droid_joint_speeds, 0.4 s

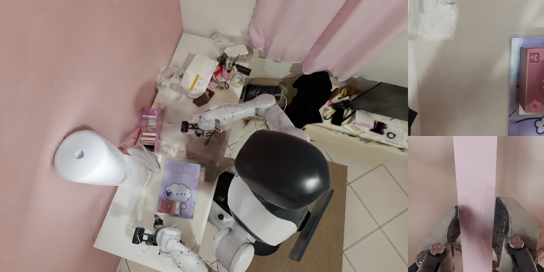R joints -23 -51 11 -89 -23 19 63, 475 -143 66, 27 17 -95, 53 -85 0, 29. L joints 114 -56 -114 -131 55 34 -74, 309 458 150, 47 27 -84, 47 -88 -2, 119. Camera 202 148 1249, 17 -24 -96, -80 -60 0

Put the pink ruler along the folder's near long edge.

[-0.01, -0.05, -0.06, -0.10, -0.04, -0.01, 0.01, 0.89, 0.00, 0.00, 0.00, 0.00, 0.00, 0.00, 0.00, 0.01]
